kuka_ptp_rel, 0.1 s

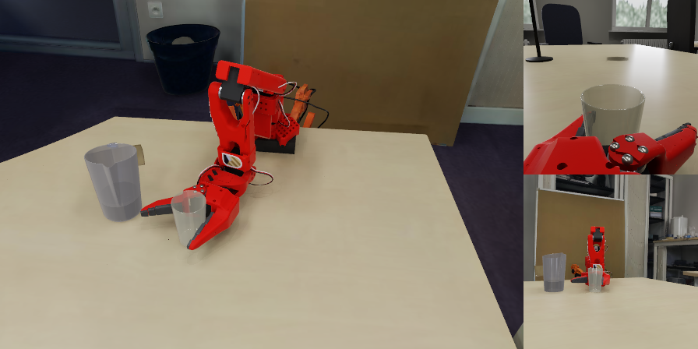R joints 18 60 37 -93 -86, 272 -97 31, 95 -30 -5, -30 -95 1, 80. Camera 686 35 483, -78 -5 -63, -9 100 3

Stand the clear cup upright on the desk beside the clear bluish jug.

PTP_REL {A1 -0.17, A2 -0.11, A3 0.18, A4 -0.10, A5 -0.03}
GRIP(80.3)
